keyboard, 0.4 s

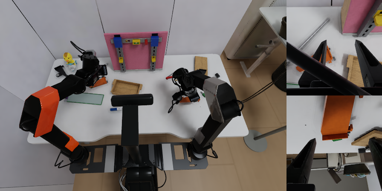R 280 747 426, 44 87 24, -31 -11 94, 77. L -239 616 535, 3 51 86, 100 -5 0, 42. Camera 806, -1 87 49, 100 1 0

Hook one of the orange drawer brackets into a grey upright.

R> d3 f3 s2 k2 q1 l1
